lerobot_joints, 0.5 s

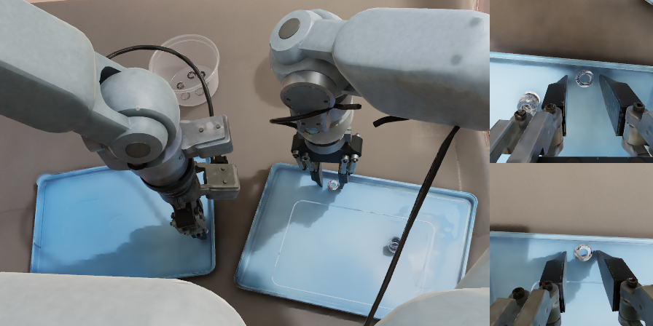R joints 10 57 -75 86 151 -24 61, 448 -125 15, 0 0 -100, -8 -100 0, 28. L joints -35 -80 116 -96 -101 34 -4, 372 62 14, 0 0 -100, -96 -26 0, 28. Camera -3 -199 860, 49 21 -85, 11 -98 -18
{"right_j1.pos": 9.6, "right_j2.pos": 57.2, "right_j3.pos": -74.9, "right_j4.pos": 85.9, "right_j5.pos": 151.4, "right_j6.pos": -24.1, "right_j7.pos": 61.4, "right_grip.pos": 28, "left_j1.pos": -35.4, "left_j2.pos": -79.8, "left_j3.pos": 116.5, "left_j4.pos": -96.5, "left_j5.pos": -101.2, "left_j6.pos": 34.4, "left_j7.pos": -4.2, "left_grip.pos": 28}

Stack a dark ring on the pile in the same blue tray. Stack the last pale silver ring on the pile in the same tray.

{"right_j1.pos": 9.3, "right_j2.pos": 57.0, "right_j3.pos": -74.9, "right_j4.pos": 85.9, "right_j5.pos": 151.1, "right_j6.pos": -23.9, "right_j7.pos": 61.2, "right_grip.pos": 8, "left_j1.pos": -36.1, "left_j2.pos": -81.2, "left_j3.pos": 118.2, "left_j4.pos": -96.6, "left_j5.pos": -102.4, "left_j6.pos": 32.4, "left_j7.pos": -4.1, "left_grip.pos": 7}
